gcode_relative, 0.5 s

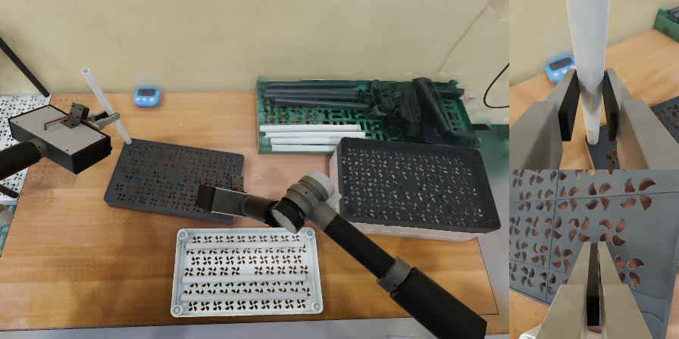R 542 110 48, 42 39 -82, -2 -90 -44, 0. L 696 347 150, 77 -44 -46, -50 -87 0, 13. Camera 287 68 718, 44 -5 -90, -2 -100 5

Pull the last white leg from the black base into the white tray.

T2 G91 G1 X-1.1 Y0.7 Z33.5 A0.0 B0.0 C0.0 S0.0
